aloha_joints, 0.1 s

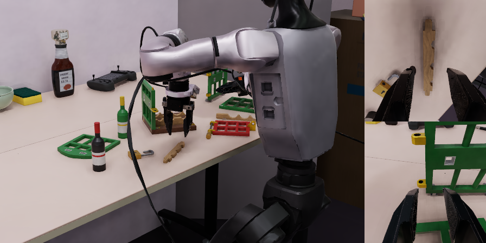R joints -20 -27 -13 11 17 18 27, 387 -240 52, 93 24 -27, 24 -97 0, 29. L joints -73 61 -58 -24 -101 92 19, 206 146 53, 4 -2 -100, -91 -40 -3, 35. Camera -585 954 466, 66 -68 -32, -72 -69 0
[-1.269, 1.066, -1.012, -0.423, -1.762, 1.609, 0.326, 0.43, -0.353, -0.475, -0.227, 0.194, 0.290, 0.320, 0.473, 0.35]

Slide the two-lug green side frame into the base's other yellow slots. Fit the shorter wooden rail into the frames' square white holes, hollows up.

[-1.318, 1.040, -1.084, -0.369, -1.810, 1.609, 0.353, 0.43, -0.353, -0.475, -0.227, 0.194, 0.290, 0.320, 0.474, 0.36]
